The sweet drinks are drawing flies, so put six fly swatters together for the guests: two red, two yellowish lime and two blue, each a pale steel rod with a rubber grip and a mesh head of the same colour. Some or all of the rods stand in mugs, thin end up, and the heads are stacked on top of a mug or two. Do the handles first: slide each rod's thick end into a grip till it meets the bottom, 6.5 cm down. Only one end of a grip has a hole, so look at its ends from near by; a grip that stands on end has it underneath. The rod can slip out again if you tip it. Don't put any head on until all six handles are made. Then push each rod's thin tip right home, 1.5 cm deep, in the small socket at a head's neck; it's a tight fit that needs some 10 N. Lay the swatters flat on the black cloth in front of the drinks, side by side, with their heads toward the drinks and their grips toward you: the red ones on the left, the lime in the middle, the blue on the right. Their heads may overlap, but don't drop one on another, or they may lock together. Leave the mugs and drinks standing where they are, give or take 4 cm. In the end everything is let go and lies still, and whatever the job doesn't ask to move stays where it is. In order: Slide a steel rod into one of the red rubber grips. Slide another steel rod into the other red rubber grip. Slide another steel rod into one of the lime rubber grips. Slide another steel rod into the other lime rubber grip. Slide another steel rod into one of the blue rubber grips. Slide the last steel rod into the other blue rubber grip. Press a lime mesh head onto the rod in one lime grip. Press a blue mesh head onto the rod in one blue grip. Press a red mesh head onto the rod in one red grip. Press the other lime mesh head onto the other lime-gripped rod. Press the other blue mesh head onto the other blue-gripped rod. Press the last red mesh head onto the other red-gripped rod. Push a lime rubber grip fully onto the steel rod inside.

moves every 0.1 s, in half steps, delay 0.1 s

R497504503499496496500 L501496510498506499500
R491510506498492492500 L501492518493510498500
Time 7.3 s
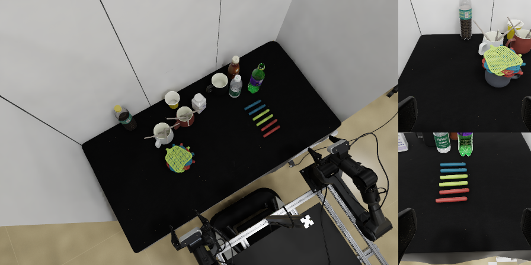C573 R618776323458555572587503549101 L479768248453546575585502552101

R479524514495480481495 L501482549485524498492
R468538521492470469495 L501470576477534498492
R450550530490454455477 L506464616465548507477
R437556535488444447479 L507464645457556515481
R426560542487436441470 L510476665453560527474
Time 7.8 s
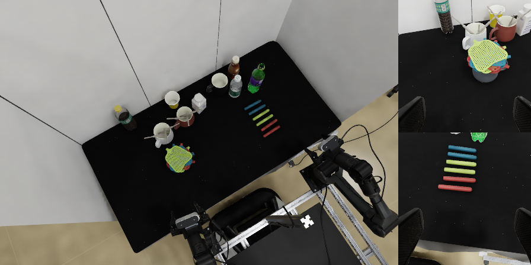C573 R612783327457569558573489567077 L479764264469562573595512529075

R423562545488432439480 L517488675453562533483
R419564548489430441474 L515506676455558543477
R419560548488430445483 L511518675457556548486
R419564552489430449476 L514536672458558552480
R419570552487428450484 L517546669458560554486
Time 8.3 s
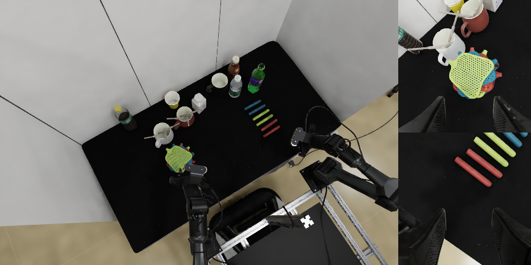C573 R597797336471591530526477594036 L482766300479579558590539481040

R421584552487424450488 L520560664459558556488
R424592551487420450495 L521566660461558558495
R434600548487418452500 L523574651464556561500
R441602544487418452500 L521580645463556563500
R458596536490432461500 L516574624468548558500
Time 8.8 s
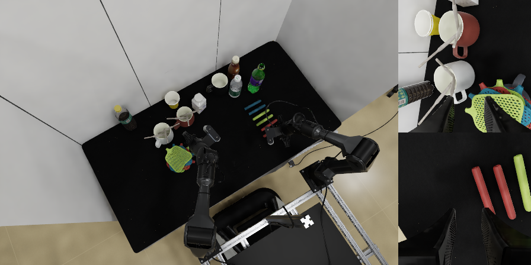C573 R582816345496600509468491594024 L487781333467582547553557437028

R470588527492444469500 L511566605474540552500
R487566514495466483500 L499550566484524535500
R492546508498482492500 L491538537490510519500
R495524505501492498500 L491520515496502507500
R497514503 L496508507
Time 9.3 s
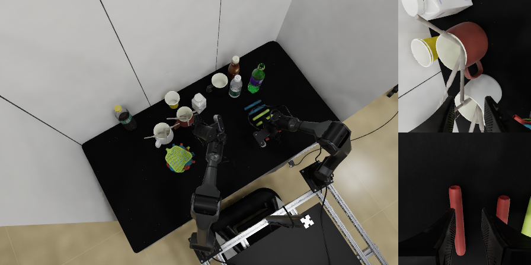C573 R578828348507600505447500585024 L488792347457579544528558423028

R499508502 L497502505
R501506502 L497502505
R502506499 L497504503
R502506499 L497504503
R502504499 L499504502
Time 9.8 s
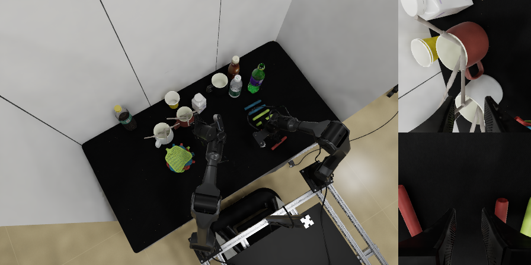C573 R578829348507600506446499584024 L487792347457579544527558423028

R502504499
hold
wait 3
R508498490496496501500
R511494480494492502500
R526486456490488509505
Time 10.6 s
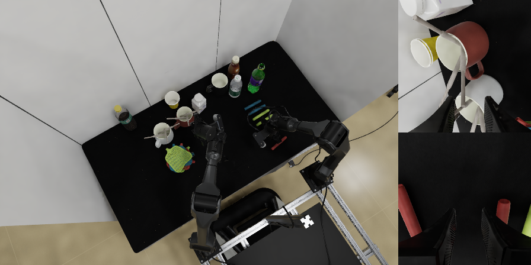C573 R579830347508600505443501582024 L487792348456579543527558423028

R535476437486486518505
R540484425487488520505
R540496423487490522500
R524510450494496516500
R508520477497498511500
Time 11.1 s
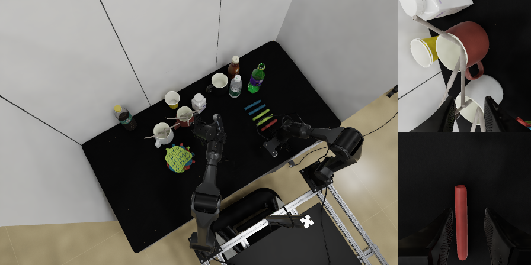C573 R588829333498600496436502576030 L487792348456579543527558423028

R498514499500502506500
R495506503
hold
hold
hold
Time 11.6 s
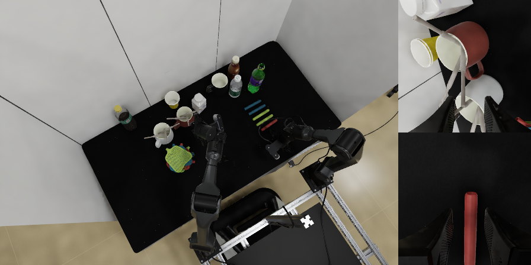C573 R587830332496600496436500577030 L487792348456579543527558423028

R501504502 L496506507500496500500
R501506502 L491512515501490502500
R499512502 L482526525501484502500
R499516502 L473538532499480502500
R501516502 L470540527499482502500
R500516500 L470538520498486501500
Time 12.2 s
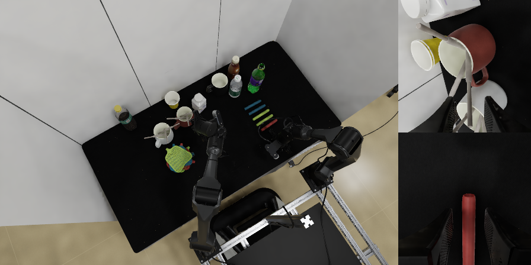C573 R587833333495600496436500577030 L485798354453578541532558425028

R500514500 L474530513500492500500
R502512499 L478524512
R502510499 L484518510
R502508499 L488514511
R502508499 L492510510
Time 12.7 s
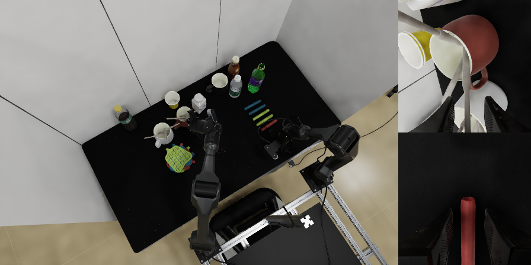C573 R587835333495600496436500577030 L480803355451578537534557426028

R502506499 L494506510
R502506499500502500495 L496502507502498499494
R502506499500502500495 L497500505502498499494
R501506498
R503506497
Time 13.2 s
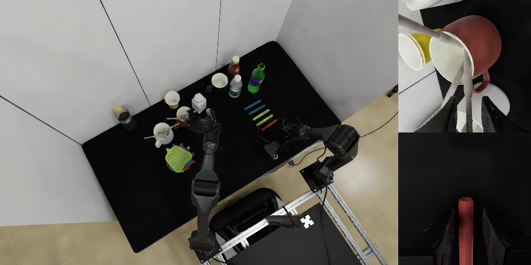C573 R586835333495600496436499577026 L480804356450578538535558426023

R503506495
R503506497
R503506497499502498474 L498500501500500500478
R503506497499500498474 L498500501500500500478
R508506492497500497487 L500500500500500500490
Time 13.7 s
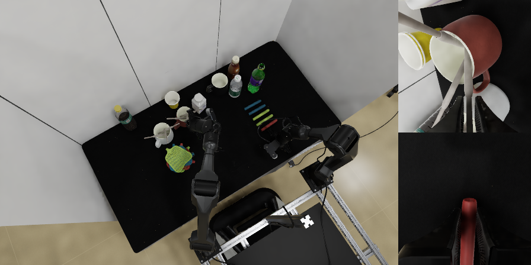C573 R585835335493600499437496578012 L479804357450578538535558426005

R510506489495500495488
R510506489495500495488
R510504489497500495488
R510502489497500495490 L500492494
R510500489495500495490 L501482487
R510492489495500495490 L502468475
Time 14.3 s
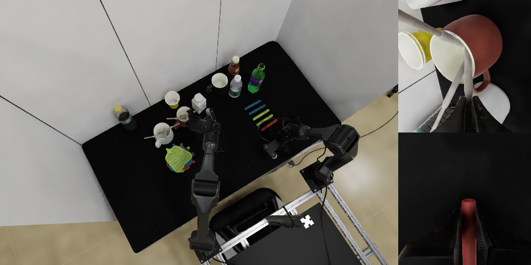C573 R585835335493600499438497578012 L479804356450578538535558426004

R510486489495498495490 L503456462
R510474489497498495490 L504446453
R507462494 L507442449
R505450505497506505490 L508436444
R505442513496512509490 L509432438
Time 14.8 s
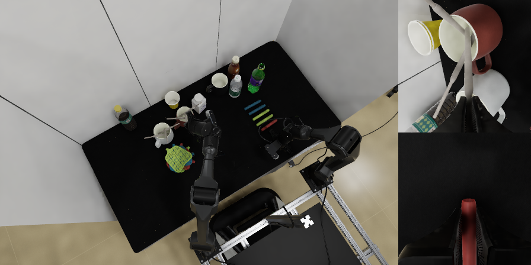C573 R588833332496600495438501578012 L479795350450577539534559427004

R509442527493522514490 L515428430499504498497
R511444534490528517490 L520428425502510499497
R511448543487534520490 L538452438515532500497
R512450546485536521490 L552476453526552504497
R511452549483536523490 L576504484535572501497
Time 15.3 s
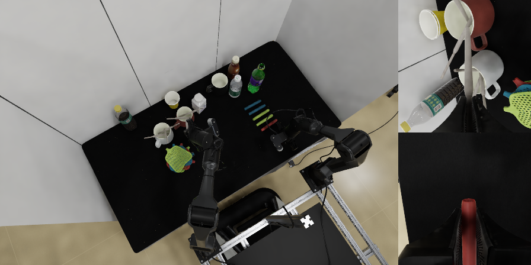C573 R592824338485598488456505590012 L482781336455574549525564427004

R508452547482534525490 L595516506539582498497
R503456543480532528490 L615526522537586490497
R499460537478528528490 L626532525531588486497
R494462531480526528490 L635536527527588478497
R490462525483522529490 L639536526522588474497
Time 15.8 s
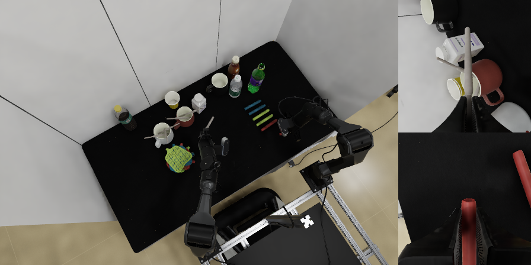C573 R594818347466592480479513597012 L504787339497560580490579440004

R485464521485518529490 L639540526517588469497
R480464518488516526490 L636544522509586463497
R474466513492512523490 L623540522507582457497
R471468510495510520490 L611530523508578450497
R470472506497504513490 L597522522508566452497
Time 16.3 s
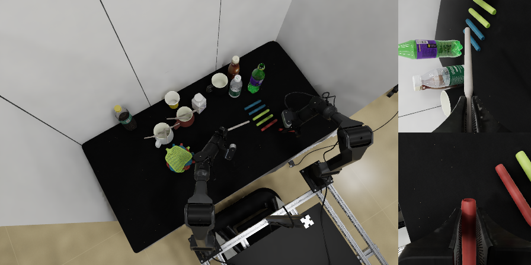C573 R591814349450583477489520597012 L529797344556547568481587455004

R470476506500500508490 L588516520507554457497
R476480504 L570508513505534472497
R480482503 L555500506504518484497
R486484504 L537494499502508493497
R489484505 L524490498503504495497
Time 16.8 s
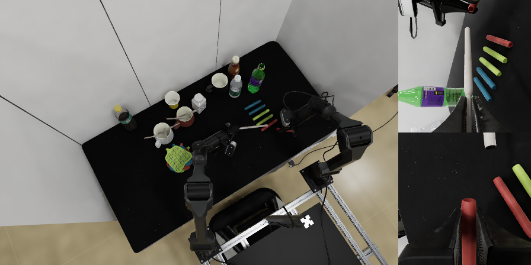C573 R588813349448582477489521597012 L540801347577535553486591461004

R491484504 L513490501
R491484506 L509490502
R493484506 L509490502
R493484506 L508490500
R494488502 L508492500
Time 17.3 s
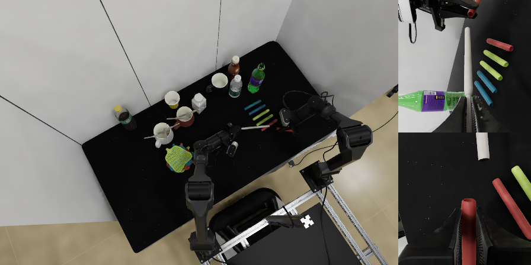C573 R588813350448582477489521597012 L541801347577534553487591462004

R496490501 L506494500
R498492501 L502498499
R498494501
hold
hold
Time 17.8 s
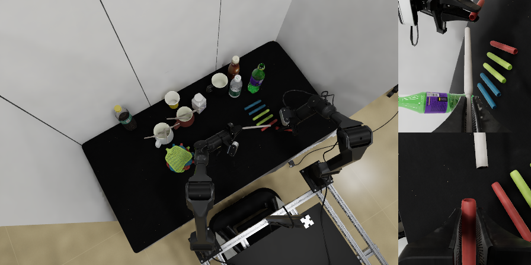C573 R587811350447582477488520597012 L542800347578532553488592462004

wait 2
R491498506
R481496515
R475496515
R474500511
R480502503
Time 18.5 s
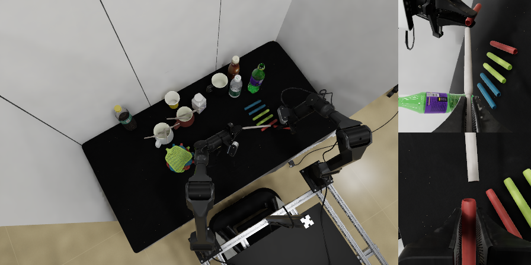C573 R584810352447582478488519597012 L542800347578532553488592462004

R484504502
R490506503
R497508503
R499508502
R501508504
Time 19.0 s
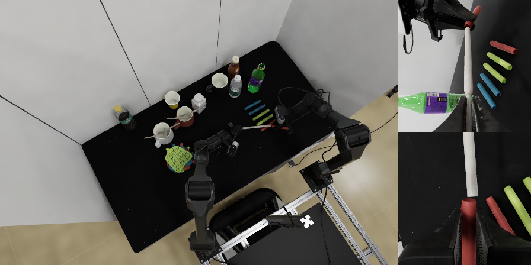C573 R581809352447581477488520597012 L542800347578532553488592462004

R501508504
R501508504
R501508504
R501506504
R501504504
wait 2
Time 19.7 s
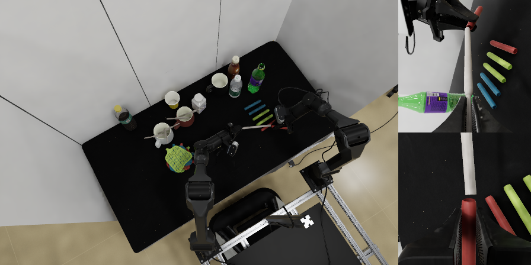C573 R581810352447582477488520597012 L542800347578532553488592462004

hold
R496498499
R489496499499502502490
R487496499
R490496501
R494494502
R497494503
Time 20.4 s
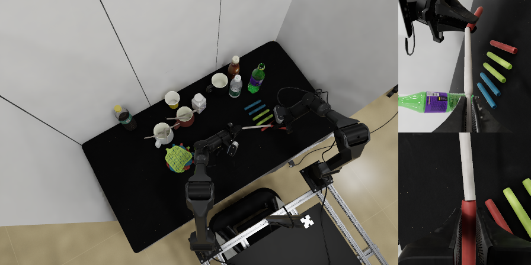C573 R580810352446581477489520597012 L542800347578532554488592462004

R499492502
R501490502
R502488501
R502488501 L504500499
R502490499 L504500499
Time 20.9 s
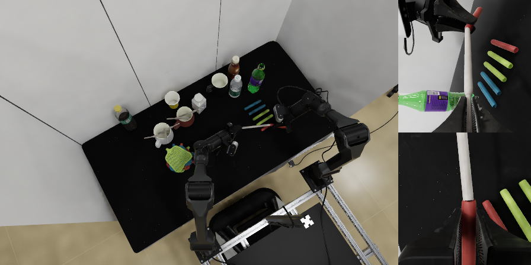C573 R580809353446581477490520597012 L541800347578532554489592462004

R501492498 L504500499
R501492498 L503502497
R501492498 L504502499
R501494498
R500494500
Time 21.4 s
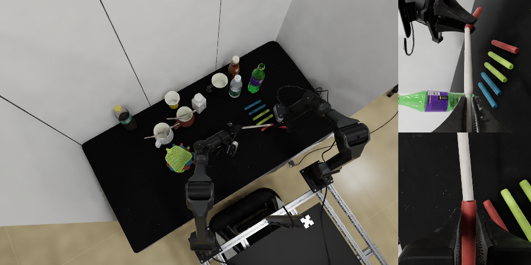C573 R580808353446581477489521597012 L542799347578532554489592462004

R500496500
hold
hold
hold
R498494501501498496490
R497490503502496491490
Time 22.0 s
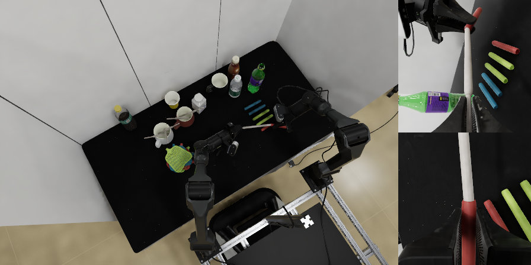C573 R580808353446581476489521597012 L542799347578532554489592462004

R495490503504492482490 L498504499
R492492502507490478490 L498504499
R490494501509488473490 L498506499
R488494501509486471490 L498504499
R487498499508488475490 L498504499
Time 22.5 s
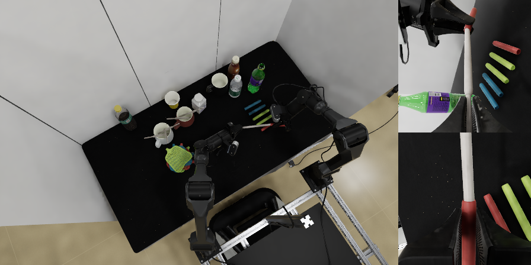C573 R579807353462589476485519597012 L542799348578531554489592462004

R489500499507490480490 L499504498
R489502497503494489490 L498506499
R491504498501496496490 L498506499
R493504498 L498504499
R494504500
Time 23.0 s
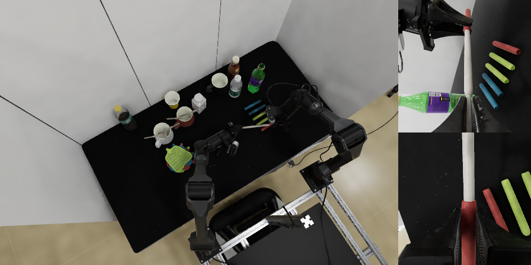C573 R579806353471593477483518597012 L542799347578531554489592462004

R494504500
R494502500
R494502502
hold
hold
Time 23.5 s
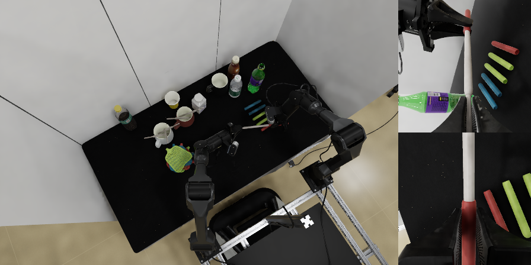C573 R578807353471593477482519597012 L542799347578532554489592462004

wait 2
R494498500501500498509 L507500502500500500509
R487498499501500496500 L513502503
R481496497 L522504505
R479496497 L530504505
R479496497 L533502506
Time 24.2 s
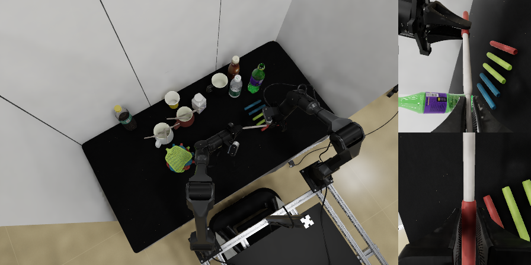C573 R575806352472593477481518596013 L543800347578533553488591461005

R481494499 L533500508
R483496498 L531500506
R485496500 L529500507
R494496500 L520498505
R502498501 L511496503
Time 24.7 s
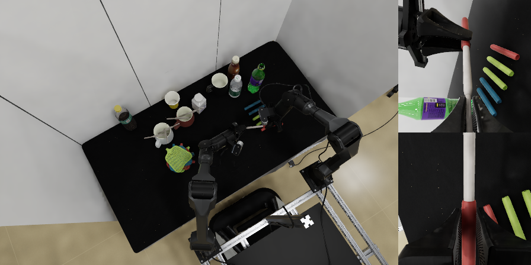C573 R571806351473593477481519596013 L547801348578533553488591461005

R505498503 L507496502
R505498503 L507496502
R505498503 L507496502
R505498503 L507496502
R505498503 L507496502
R505498503 L507496502
L504496501
L504496501
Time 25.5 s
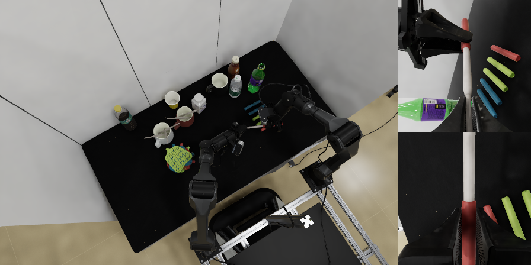C573 R571806351473593477481519596013 L548801348578533553488591461005

L502496499
L502496499
hold
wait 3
R500500500500500500490 L500498500499500498537
L500498500500500500537
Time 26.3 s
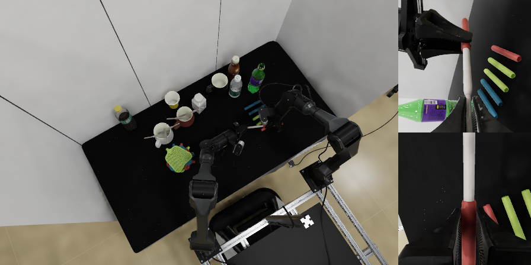C573 R571805352473594477481518597012 L548801348578533553488592462017

L498496501499498498525
R501504496 L493494504501498498506
R501504498 L493494504
R501504498 L493494504
R501504498 L494494502
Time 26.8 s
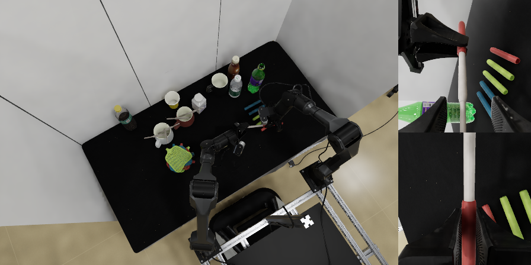C573 R571805352473594478481518597012 L549802348578533553487592462042

R509508504 L489492499
R519512510 L486490493
R531526498495510489490 L472484480
R539542484491520482490 L461478471
R529550461490536471490 L445472456
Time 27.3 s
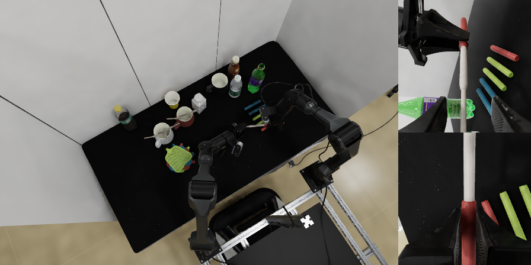C573 R574807351475594476486521597012 L545800346578532554490592461042

R516552452495546464490 L435470449501502504500
R491540451501550465490 L424474456500486515500
R475532453506550467490 L419480467500468525500
R458522457512548474490 L412486488501452535495
R448518460513548478490 L400492505502444541495
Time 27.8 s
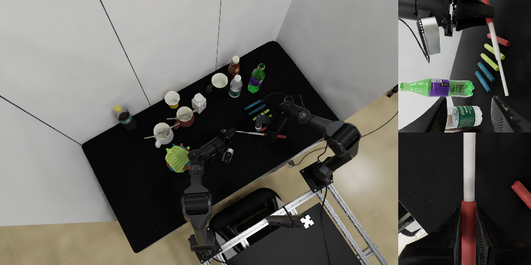C573 R573815340490597479523523595012 L530795338567538564486591460040

R434514459516546483490 L387490519503440543495
R423512460517546487490 L382488523501440543500
R408510456519544493490 L376482522497442544500
R399508454518544497490 L371480521495442545500
R393510445517546502490 L365474521489444546495
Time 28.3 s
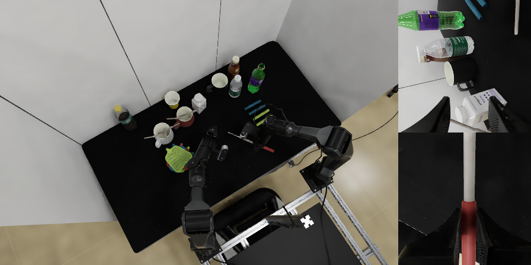C573 R558817329496600491553510584012 L506792343523551583478585453036

R389512438516546504490 L363466521487446545495
R387518430516546506490 L367464520477448539494
R387524424516546506490 L370464517470452537500
R395536424514546507490 L382480514460462529500
R404546426515544509490 L391496512453466518500
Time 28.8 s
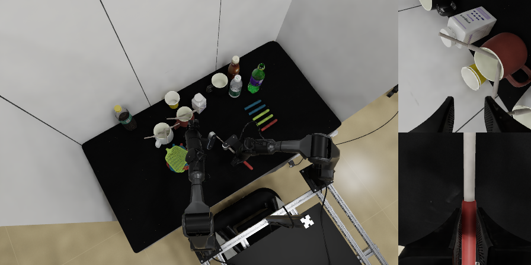C573 R536821314494600503577503564012 L480785349479562576475571435028

R430556446512536507490 L406512512449478511500
R449562464510528506490 L421522512451486502500
R469556485507514504490 L440536514460494498500
R479546497505506503490 L452544515470498497500
R486532504 L470540512481500499500
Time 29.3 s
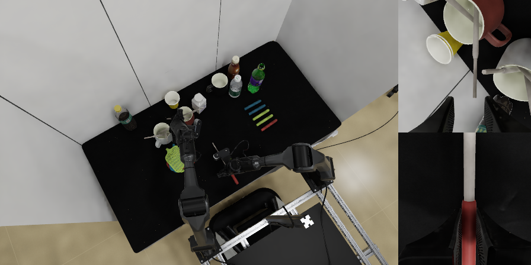C573 R528832305495599509588500548012 L464789353470579553481550415028

R489522505 L482530509490500501500
R489512505 L491514504
R491508504 L494504502
R493506504503498503515 L496498501
R493504504503498503515 L496498501
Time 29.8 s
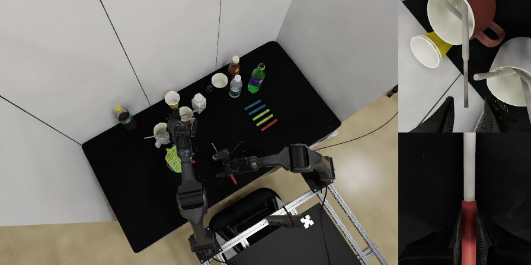C573 R527834305494599509588501548014 L462793354470581550481547413028

R493504504503498503512 L496498499
R497506503 L496500499
R499504502
hold
hold
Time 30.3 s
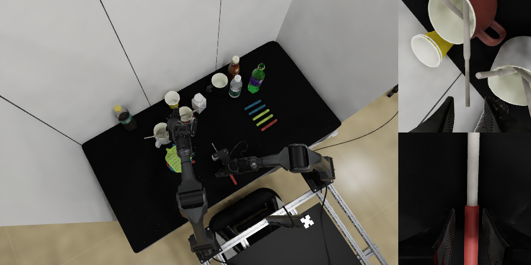C573 R526834306492599511587502549026 L462793354470581550481546413028

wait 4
R502490499
R502478499
R510448508499488498500
R516420514499478496500
R542412543498448494500
R563418568497424490500
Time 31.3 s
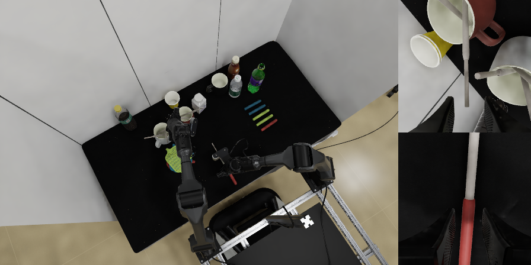C573 R528826308492599510581501559026 L462793354470581550481546413028

R581440590499406488500
R592458598501400487500
R599476602501398487500
R603488603501398489500
R608502606501398489500
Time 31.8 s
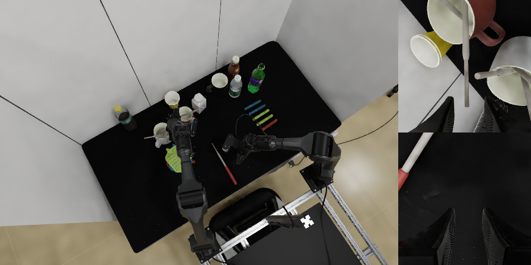C573 R546818329496600505526496596026 L462793354470581550481546413028

R611512609503398487500
R609522610503400487500
R609530608502402485500
R597534593502414483500
R583536580502426483500
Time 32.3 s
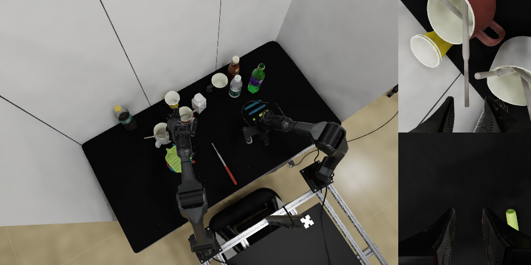C573 R569823350504600504460498592026 L462793354470581550481546413028

R552538548501456487500
R524536523500478494500
R508524506499494498500
R501512502
hold
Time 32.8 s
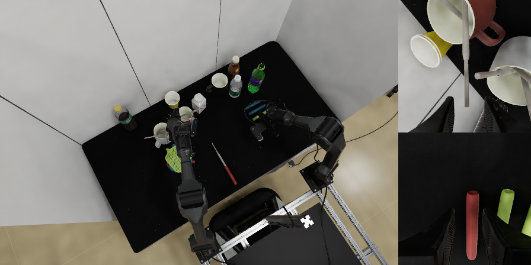C573 R576829356508600506444500583026 L462793354470581550481546413028

hold
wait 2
R501504502 L499502502501502498500
R500508506 L497506505501504496500
R500514506 L491516513504510493500
R500518508 L492524523506514490500
